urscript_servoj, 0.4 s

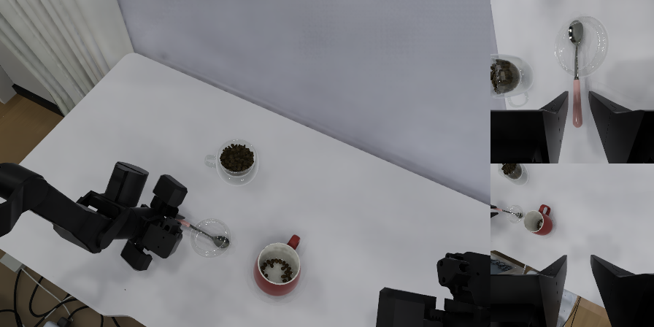R joints 16 97 75 -51 -11 -3, 348 -167 281, 24 27 -93, 36 -92 -17, 29. L joints 3 119 36 25 17 98, 362 270 52, 52 -27 -81, -83 8 -56, 25. Camera 162 -6 823, 44 25 -86, 49 -87 0
servoj([0.2709, 1.6869, 1.3095, -0.8849, -0.1988, -0.0464]) # right
rq_move(169) # right
servoj([0.0609, 2.0751, 0.6216, 0.4412, 0.3051, 1.7102]) # left
rq_move(181) # left

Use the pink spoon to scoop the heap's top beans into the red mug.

rq_move(170) # right
servoj([0.0491, 2.1128, 0.6404, 0.4722, 0.2938, 1.6948]) # left
rq_move(190) # left
